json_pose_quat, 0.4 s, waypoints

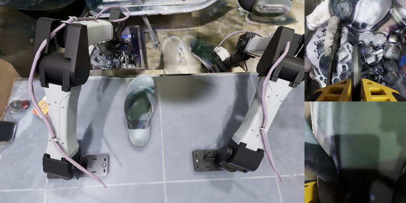R 461 -399 1, 19 15 -97, 55 -83 -2, 94. L 529 193 97, 35 36 -86, 66 -75 -4, 10. Camera 55 5 719, 30 -3 -95, -4 -100 2
{"right": {"position": [0.461, -0.399, 0.001], "rotation": [0.045, -0.950, -0.286, -0.113], "gripper": 0.094}, "left": {"position": [0.529, 0.193, 0.097], "rotation": [0.112, -0.904, -0.339, -0.238], "gripper": 0.010}}

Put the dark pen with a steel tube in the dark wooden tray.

{"right": {"rotation": [0.046, -0.950, -0.286, -0.113]}, "left": {"position": [0.535, 0.195, 0.103], "rotation": [0.104, -0.899, -0.345, -0.247], "gripper": 0.000}}
